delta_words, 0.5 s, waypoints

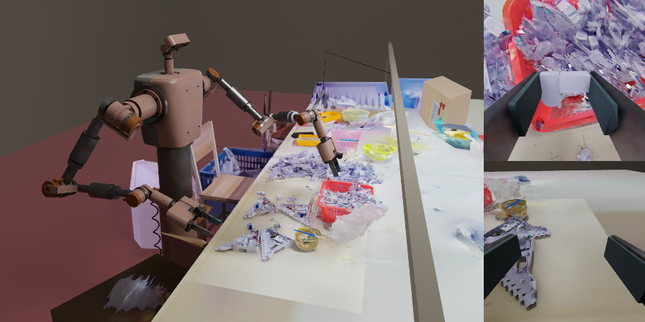R -107 763 1388, 88 35 -32, -35 1 -94, 78. L 439 733 1854, 38 89 -24, -47 -4 -88, 41. Camera 895, 0 34 94, 100 0 0

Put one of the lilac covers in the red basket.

R down 1 near 2 tipaway 0 L right 2 down 19 tipaway 1 close 11
